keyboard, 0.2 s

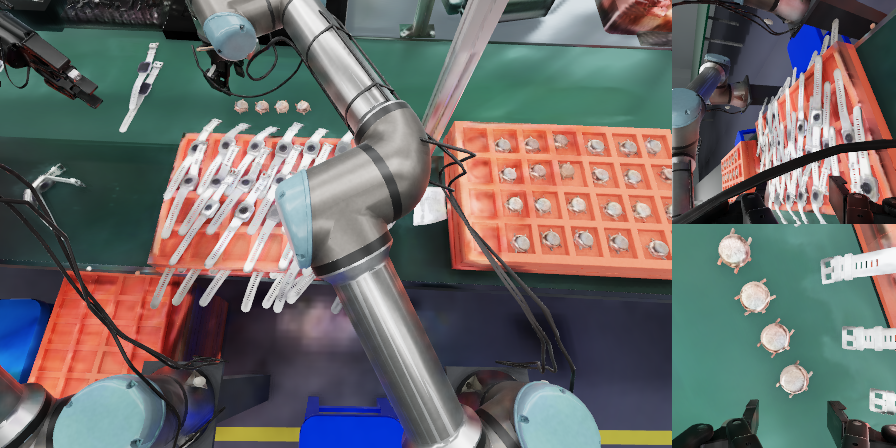R -260 662 664, -8 99 11, -44 7 -90, 59. L -455 497 470, 78 50 -38, -45 87 22, 53. Camera 755, 0 92 39, 100 0 0

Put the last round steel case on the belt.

L> x1
